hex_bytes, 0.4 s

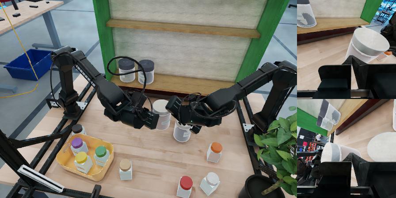R 114 550 528, -51 56 65, 69 72 -8, 0. L 12 552 532, 64 54 54, 72 -19 -66, 0. Camera 717, 1 66 75, 100 -1 0

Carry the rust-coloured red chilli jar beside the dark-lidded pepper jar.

C236C19A683C7D27BFFFFB726299A3923850734FFF
